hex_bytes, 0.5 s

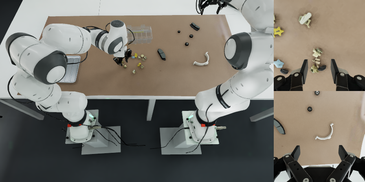R 418 650 819, 6 100 -6, 100 -6 -4, 87. L -110 924 672, 0 100 0, -79 0 -62, 46. Camera 987, -2 90 43, 100 2 0

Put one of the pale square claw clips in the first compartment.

8008008008008008000007FF7FD80A80080080078F
